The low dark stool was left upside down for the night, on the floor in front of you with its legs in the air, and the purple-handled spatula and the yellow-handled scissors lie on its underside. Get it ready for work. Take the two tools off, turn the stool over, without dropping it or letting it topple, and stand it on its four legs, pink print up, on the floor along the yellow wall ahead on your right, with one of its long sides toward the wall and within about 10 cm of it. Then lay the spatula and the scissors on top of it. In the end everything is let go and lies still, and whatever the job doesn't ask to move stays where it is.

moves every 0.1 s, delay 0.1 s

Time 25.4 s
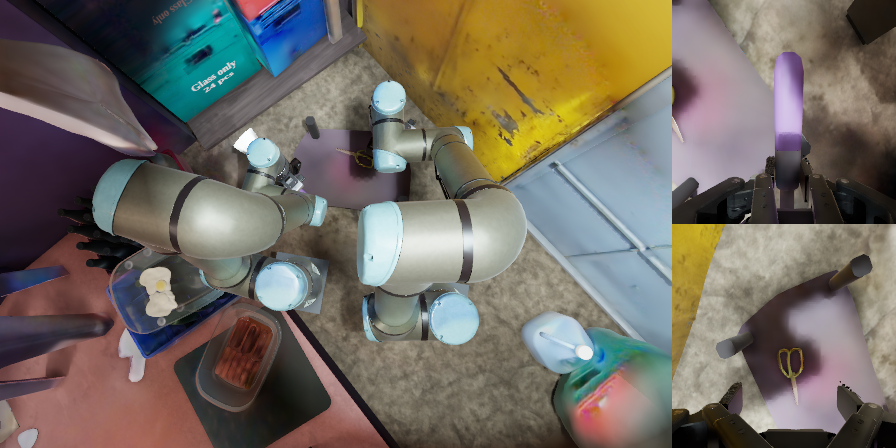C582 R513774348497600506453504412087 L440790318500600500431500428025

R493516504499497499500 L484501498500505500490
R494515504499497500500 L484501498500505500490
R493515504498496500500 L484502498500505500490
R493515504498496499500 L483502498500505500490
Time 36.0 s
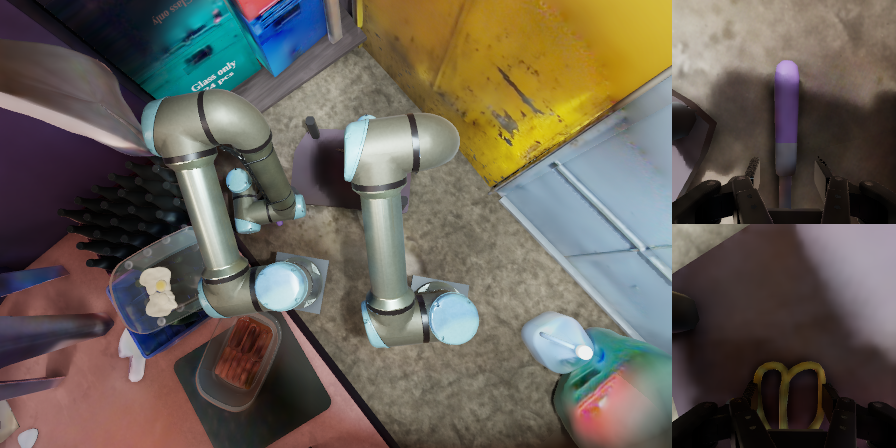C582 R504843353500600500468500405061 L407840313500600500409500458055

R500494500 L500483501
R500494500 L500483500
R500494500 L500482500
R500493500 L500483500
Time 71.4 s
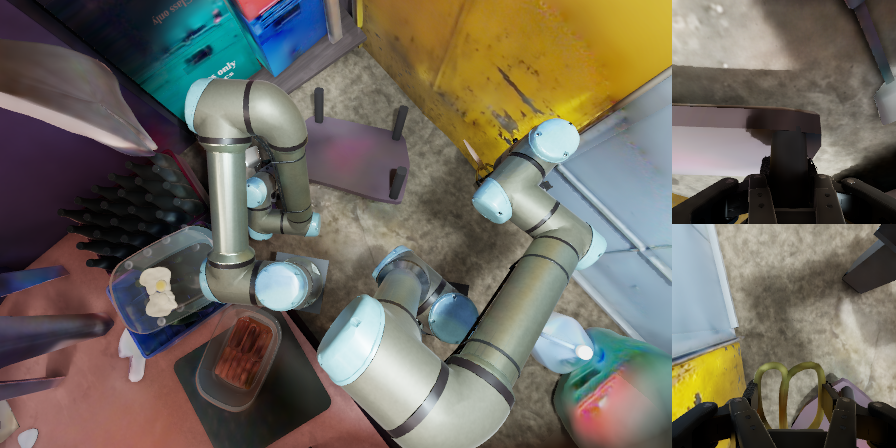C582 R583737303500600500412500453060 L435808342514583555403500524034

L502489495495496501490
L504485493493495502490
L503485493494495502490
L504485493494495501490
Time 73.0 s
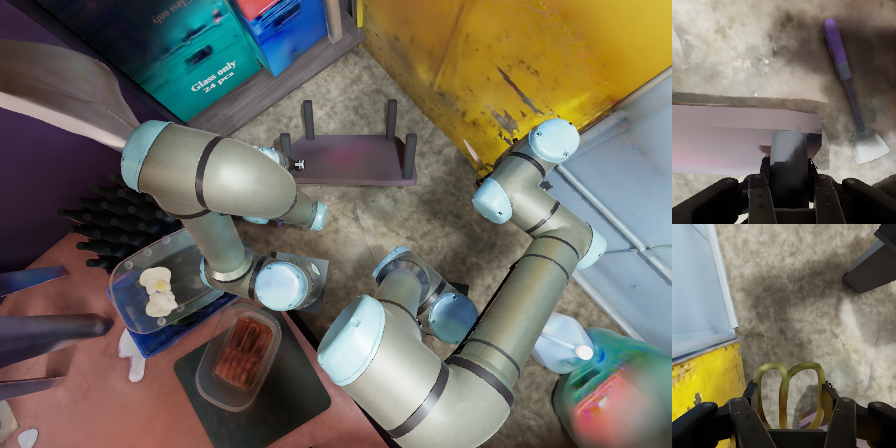C582 R583737303500600500412500453060 L439791333500597526400500500034

L503484494489491499490
L502489496493493500490
L502488497491492499490
L503488497489490498490
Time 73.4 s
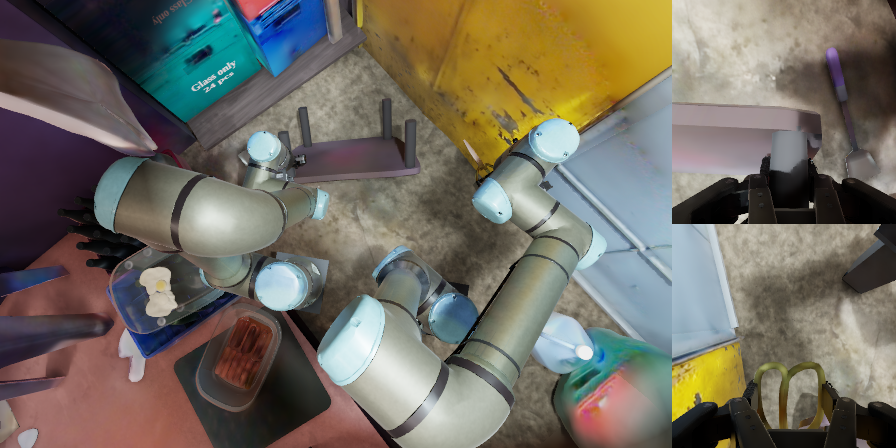C582 R583737303500600500412500453060 L441786330499599512401500489034

L503487498490491498490
L502488498489490497490
L502488497487488497490
L502487498483484495490
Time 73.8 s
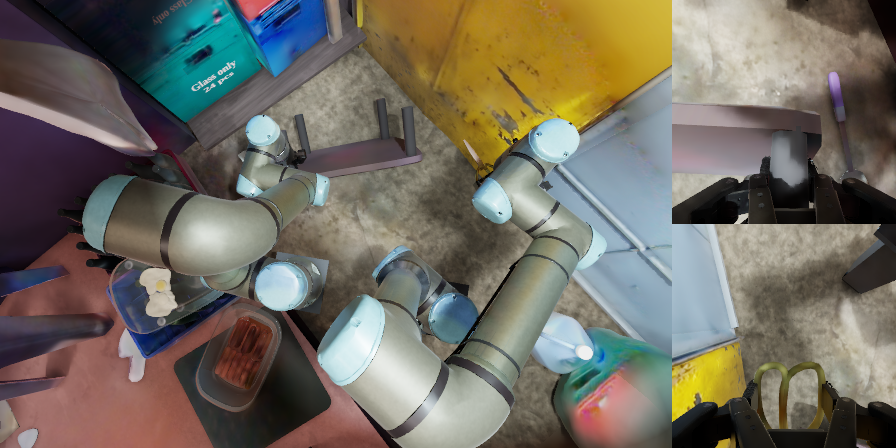C582 R583737303500600500412500453060 L442783329500600500402500480034

L502489498484485495490
L498493506488490495490
L496497512492496497490
L494499516495500497490
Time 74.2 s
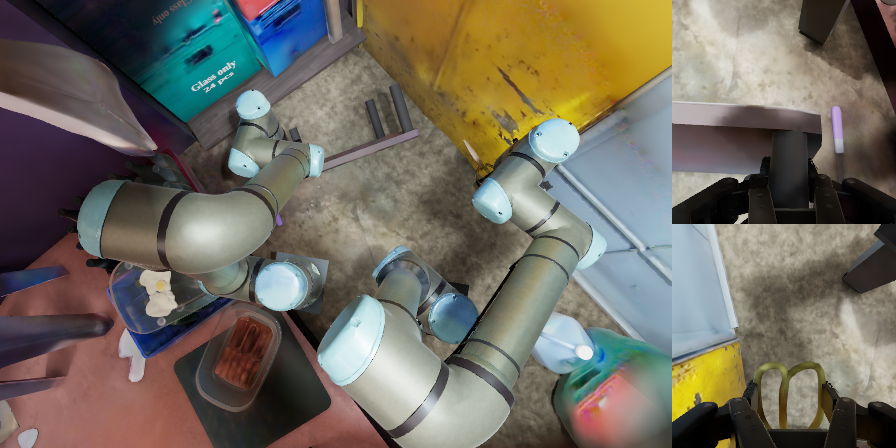C582 R583737303500600500412500453060 L442778329508598481407500462034

L495499516494500497490
L494499515494500497490
L494499516494500498490
L495499513495500498490
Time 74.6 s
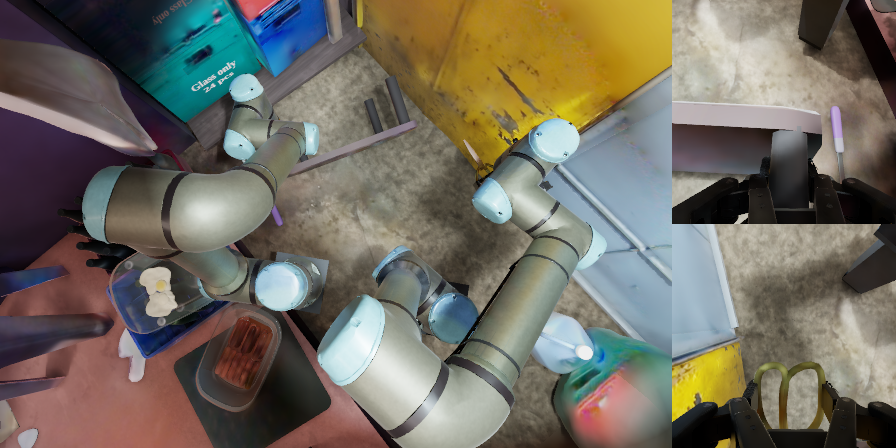C582 R583737303500600500412500453060 L439778335511596473407500462034

L495500513495499498490
L495501514495500498490
L494502516495500498490
L494502516495500497490
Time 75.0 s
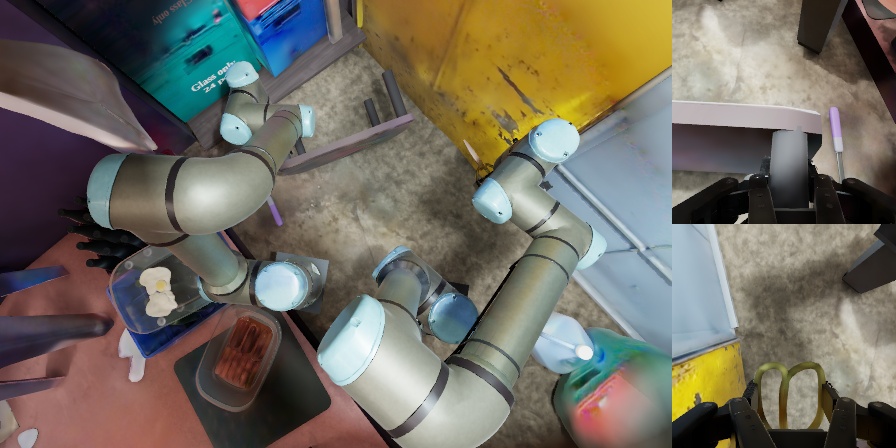C582 R583737303500600500412500453060 L438778339513594468408500462034

L494503515494500497490
L495502515495500497490
L495502514495500498490
L497502509497500498490
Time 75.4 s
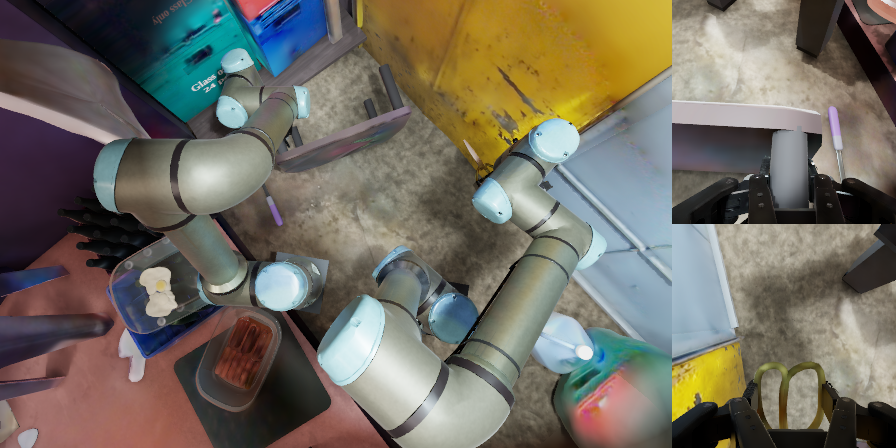C582 R583737303500600500412500453060 L435779345516590460408500462034

L497502509497500498490
L498502508497500498490
L497502510496500498490
L498502509497500499490
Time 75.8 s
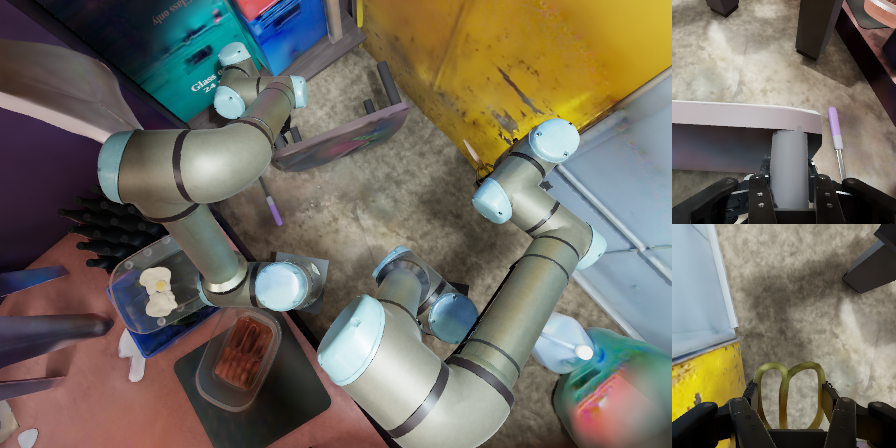C582 R583737303500600500412500453060 L434780348518588457408500462034

L498502507497500499490
L498502506
L498501506497500499490
L498501506
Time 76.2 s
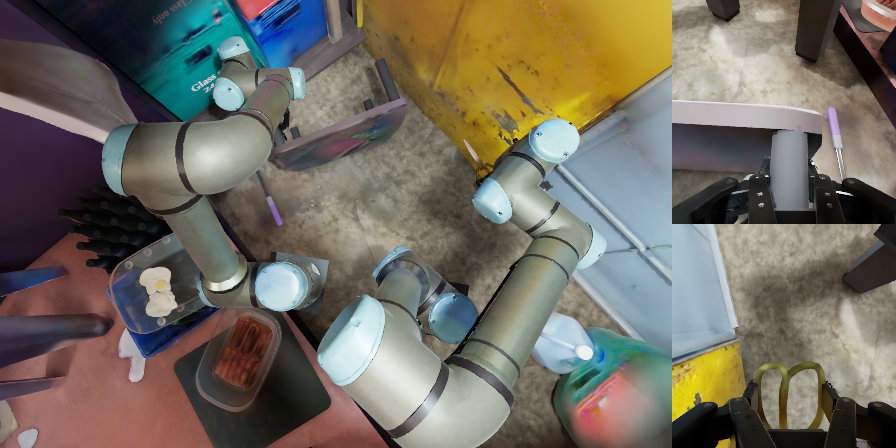C582 R583737303500600500412500453060 L433780351519587454408500462034

L498501505498500498490
L498502504
L498501504498500499490
L499501505
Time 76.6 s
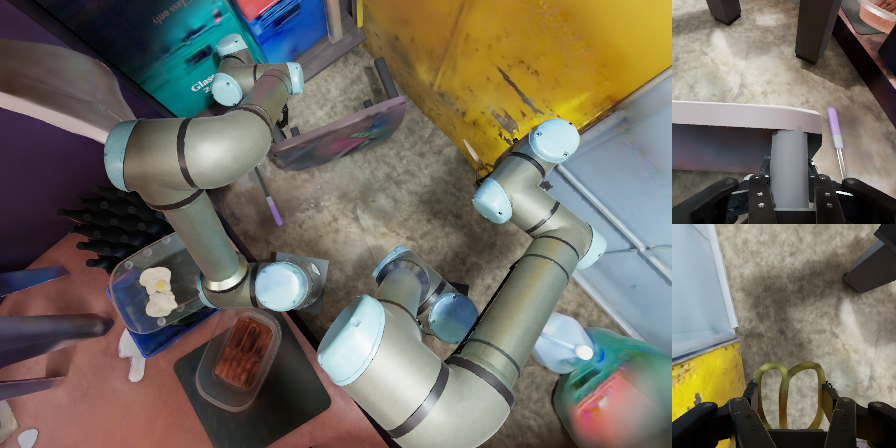C582 R583737303500600500412500453060 L432781352520585452407500462034

L499501504
L499501503499500499490
L499501502
L499501503
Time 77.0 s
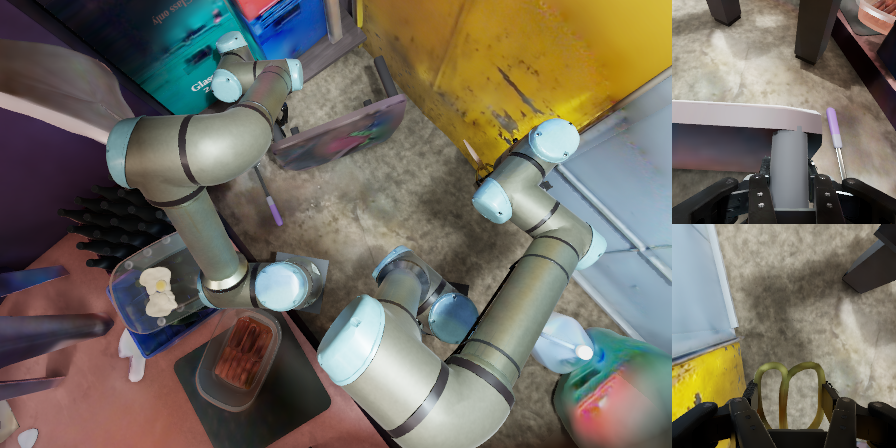C582 R583737303500600500412500453060 L432781354520584450407500462034

L499501502499499499490
L499501503
L499500503
L499500504499500500490
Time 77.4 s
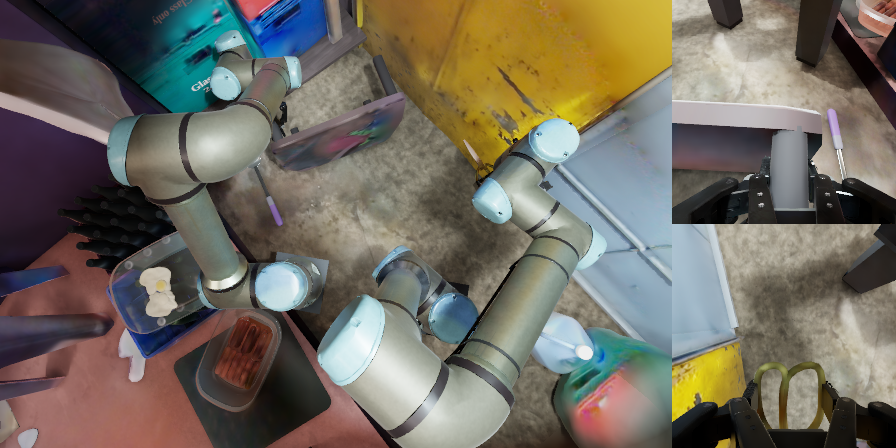C582 R583737303500600500412500453060 L431781354521584449408500462034

L499500504
L499501503
L499501502499500499490
L499501502
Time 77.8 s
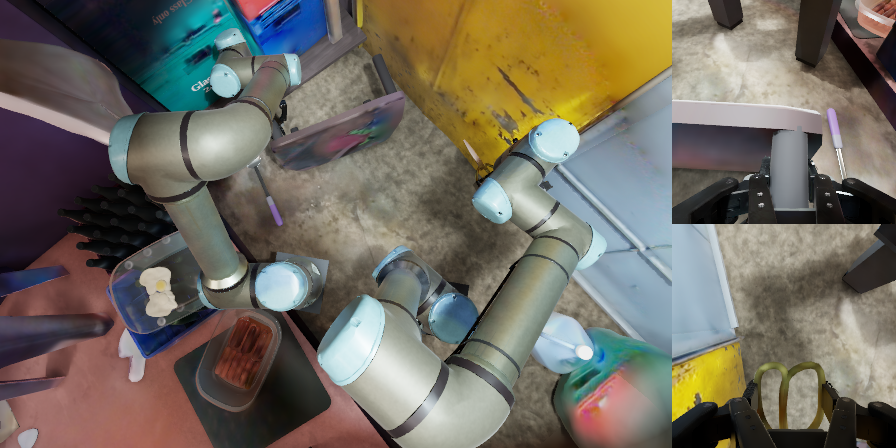C582 R583737303500600500412500453060 L431781355521583449408500462034

L500500501499500499514
L500500501
hold
L500500500500500500496
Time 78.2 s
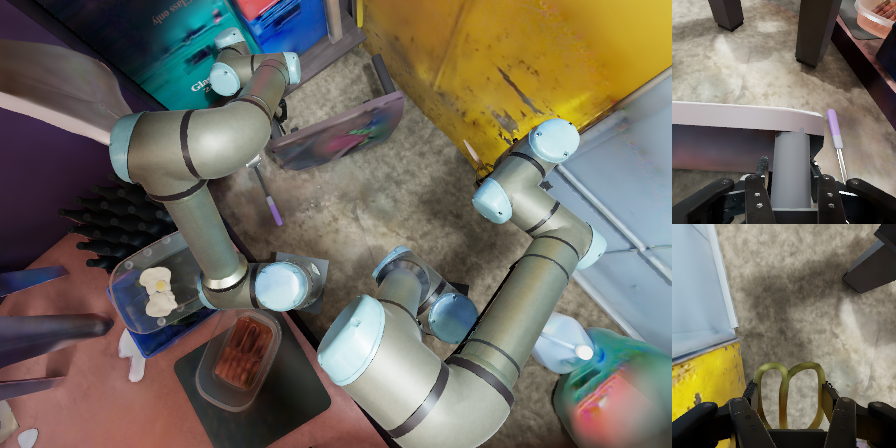C582 R583737303500600500412500453060 L431781356522583448408500462043

L500501499500500500491
L500501499500500500492
hold
hold
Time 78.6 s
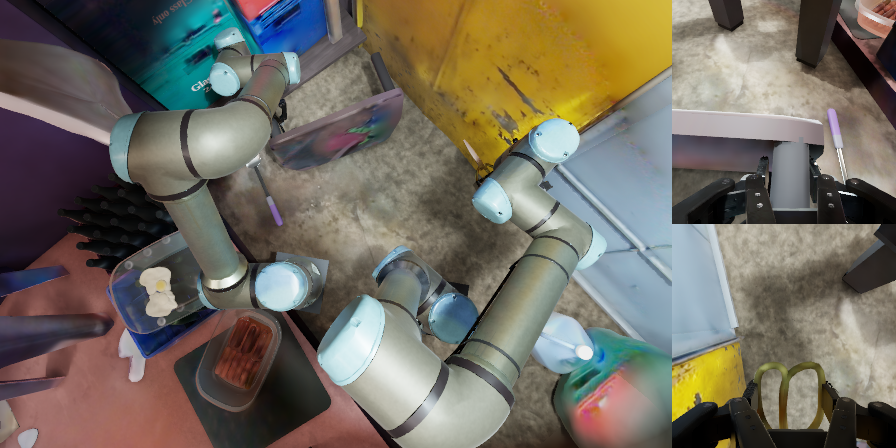C582 R583737303500600500412500453060 L431781356522583448408500461038

hold
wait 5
L500500500500500500524
L500500500500500500523
L500500500500500500522
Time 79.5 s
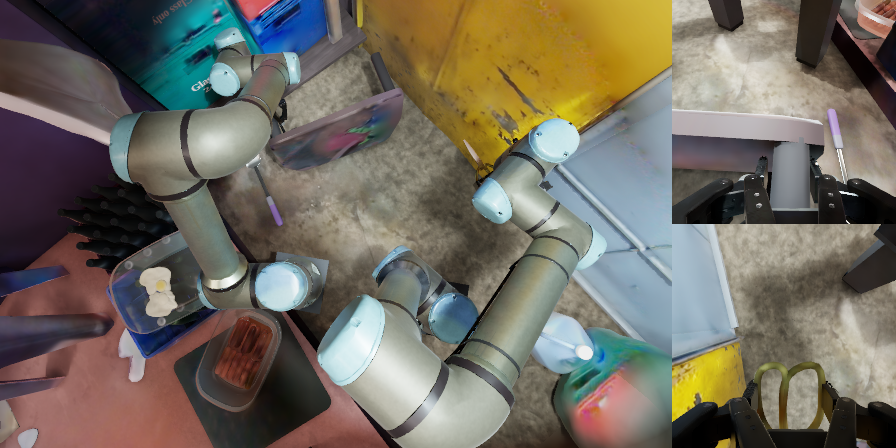C582 R583737303500600500412500453060 L431782356522583448408500462040

L500500500500500500510
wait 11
L501494500500499501500
L503488501500497501500
L505483501500496502500
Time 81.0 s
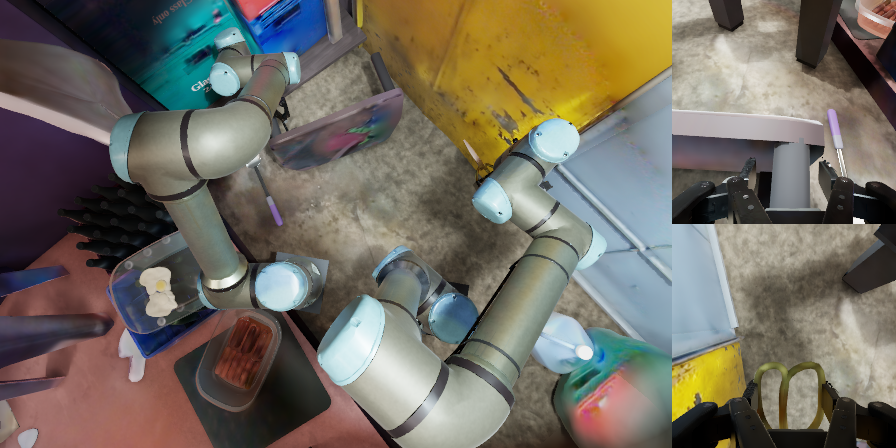C582 R583737303500600500412500453060 L431781356522583448408500461062

L505483502501496502500
L504485502501497502500
L504485501501496501506
L505485501500496501506
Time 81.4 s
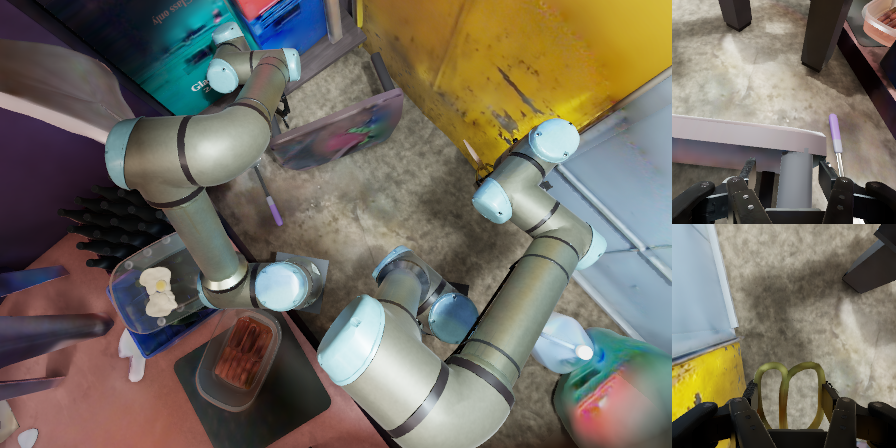C582 R583737303500600500412500453060 L433775356522583450410498457063

L506483501501495502505
L505484501501495502500
L505483502501495502500
L505483502501495502500
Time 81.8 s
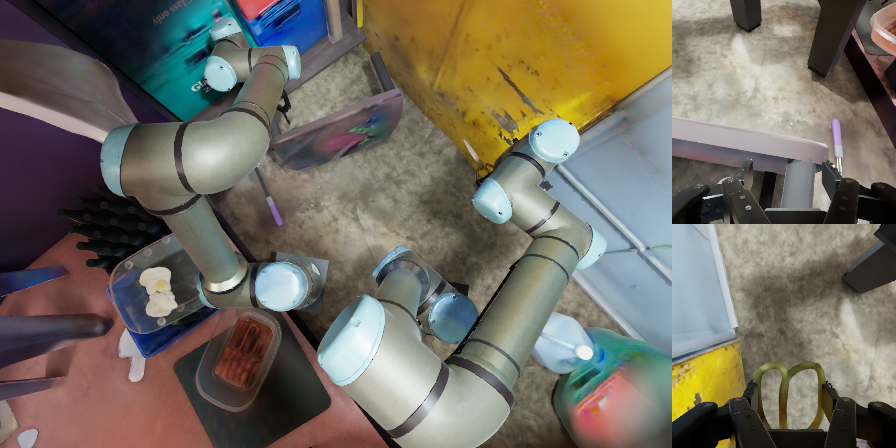C582 R583737303500600500412500453060 L435770356524584452413497451068

L506483502500495502500
L505486501501496502500
L507490502501494503500
L510491503502491504500
